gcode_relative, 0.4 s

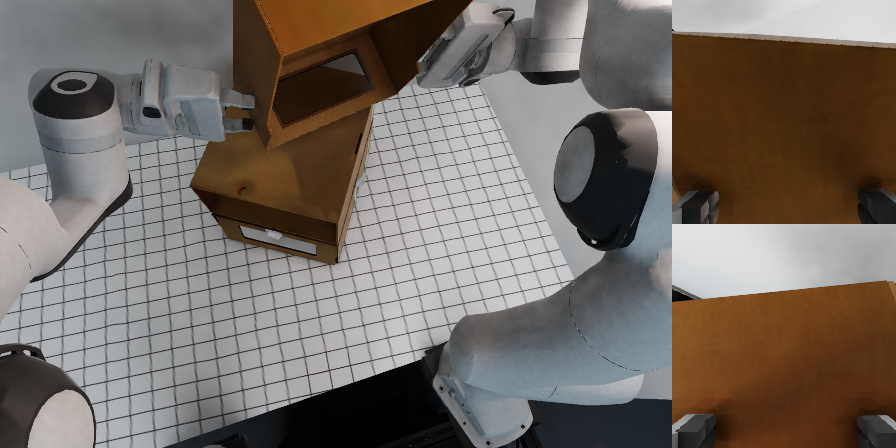R 504 -326 444, 17 98 14, 25 10 -96, 78. L 493 -26 445, -34 -92 -21, -30 -10 95, 78. Camera 73 -4 998, 33 -14 -93, -38 -93 0

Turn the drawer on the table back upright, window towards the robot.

T1 G91 G1 X18.3 Y-15.6 Z10.6 A-1.0 B13.7 C-9.4 S78.0
T2 G91 G1 X6.3 Y-19.9 Z14.0 A0.7 B12.3 C6.6 S78.0
